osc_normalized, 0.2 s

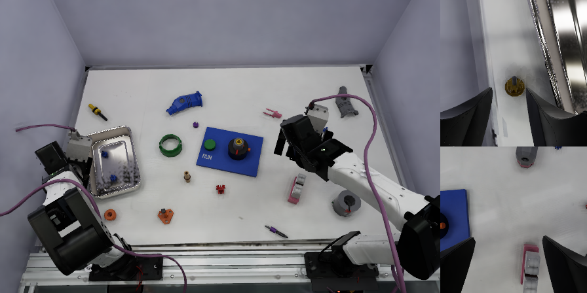R 307 -196 144, 71 -18 -68, -29 -96 -5, 86. L 257 502 48, 54 30 -79, -4 -93 -38, 43. Camera -155 47 969, 50 -1 -87, -1 -100 1

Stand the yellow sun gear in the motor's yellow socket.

[0.000, 0.000, 0.000, 0.000, 0.000, 0.000, -1.00, -0.003, -0.001, -0.033, 0.000, 0.000, 0.000, 0.01]
